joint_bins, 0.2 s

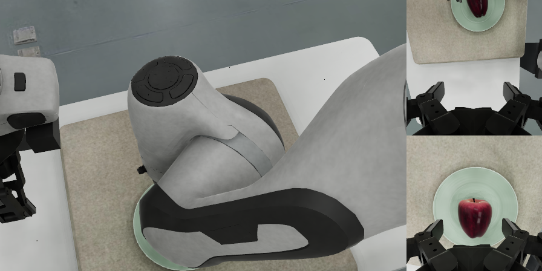R joints 22 -3 20 -147 0 144 70, 331 49 150, 1 -2 -100, -95 -30 -1, 85. L joints -1 -41 -1 -153 -1 113 45, 334 242 324, 2 -1 -100, -100 2 -2, 85. Camera 47 78 839, 50 -11 -86, -22 -97 0

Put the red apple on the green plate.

130 120 126 131 131 118 124 254 128 128 128 128 128 128 128 255
